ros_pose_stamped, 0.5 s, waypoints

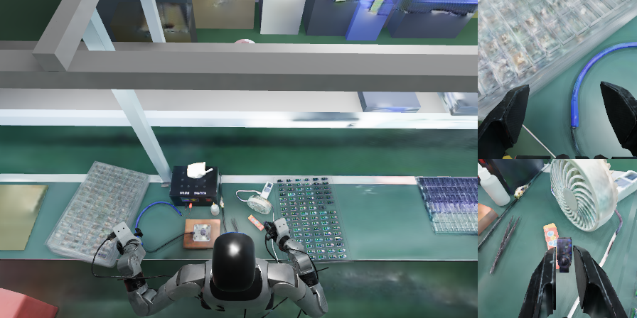R 225 -129 65, 71 52 -48, 50 -85 -18, 14. L 174 436 85, 52 48 -70, 63 -77 -6, 67. Camera -96 2 1186, 50 -1 -87, 0 -100 1
right_pose: {position: {x: 0.2249, y: -0.1292, z: 0.0651}, orientation: {x: -0.839, y: -0.183, z: -0.468, w: 0.207}}
right_gripper: {position: 0.0141}
left_pose: {position: {x: 0.1740, y: 0.4363, z: 0.0848}, orientation: {x: -0.873, y: -0.300, z: -0.352, w: 0.156}}
left_gripper: {position: 0.0667}

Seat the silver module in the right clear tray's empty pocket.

right_pose: {position: {x: 0.2568, y: -0.2622, z: 0.0610}, orientation: {x: -0.870, y: 0.095, z: -0.474, w: 0.095}}
right_gripper: {position: 0.0081}
left_pose: {position: {x: 0.2327, y: 0.2818, z: 0.0787}, orientation: {x: -0.913, y: -0.091, z: -0.381, w: 0.110}}
left_gripper: {position: 0.0679}
